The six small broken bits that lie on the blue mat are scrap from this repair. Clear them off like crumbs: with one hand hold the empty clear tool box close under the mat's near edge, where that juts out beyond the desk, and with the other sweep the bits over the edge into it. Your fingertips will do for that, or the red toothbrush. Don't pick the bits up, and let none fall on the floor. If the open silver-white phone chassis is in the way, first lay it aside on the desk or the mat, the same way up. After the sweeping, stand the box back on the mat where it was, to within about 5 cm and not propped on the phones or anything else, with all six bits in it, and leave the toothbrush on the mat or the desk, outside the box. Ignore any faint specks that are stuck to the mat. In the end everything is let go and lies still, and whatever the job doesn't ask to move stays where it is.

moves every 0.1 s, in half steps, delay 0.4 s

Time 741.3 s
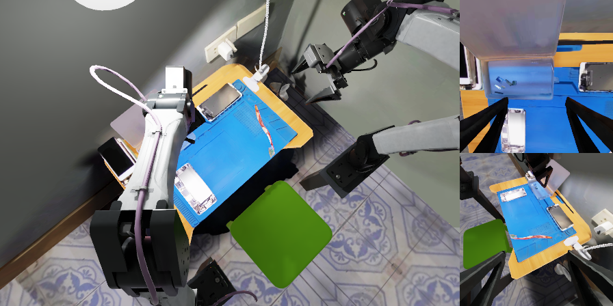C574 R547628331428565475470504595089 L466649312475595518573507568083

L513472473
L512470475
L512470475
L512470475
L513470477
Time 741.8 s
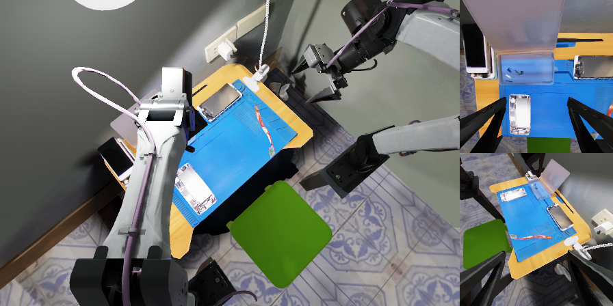C574 R547628331428565475470504595089 L468638304475595521574504568088

L513470477
L513470477
L513470477
L513470477
L512470479
L508470486
L504472493
L502480497
L503484499
L503484499
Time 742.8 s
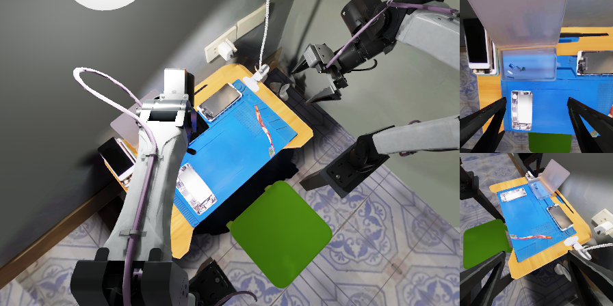C574 R547628331428565475470504595089 L469638302475595518573506568088

L502484501
L502484501
L502484501
L502484501
L502484501
L502484501
L502484501
L502486501
L501490503
L501496503
L501498503
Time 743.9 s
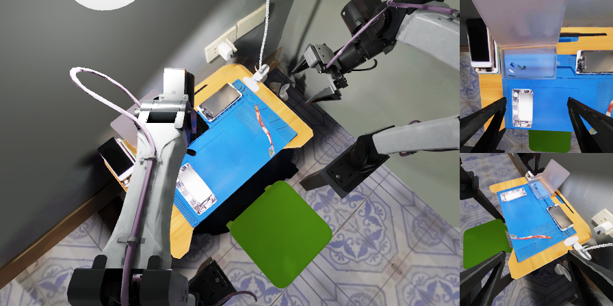C574 R547628331428565475470504595089 L469636301476595518573506568088

L501498503
L503498504
L503498504
L500498504
L500498504
L500498504
L500498504
L500498504
L500498504
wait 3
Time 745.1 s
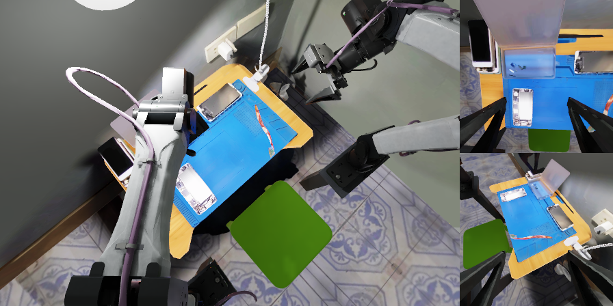C574 R547628331428565475470504595089 L470635301476595519573505568088

L500504500
hold
hold
hold
hold
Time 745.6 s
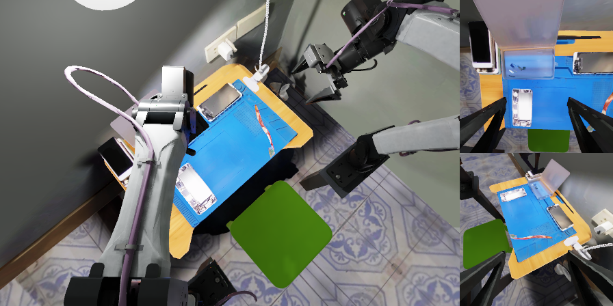C574 R547628331428565475470504595089 L470634301476595520573504568088

hold
hold
hold
hold
hold
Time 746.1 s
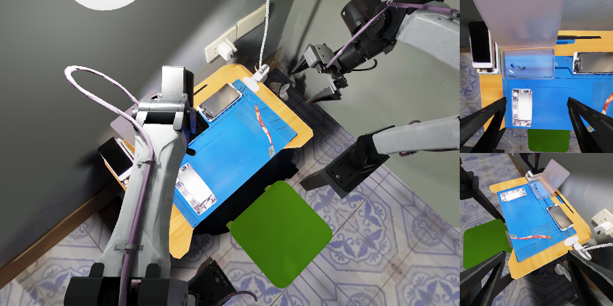C574 R547628331428565475470504595089 L470634301476595520573504568088

done
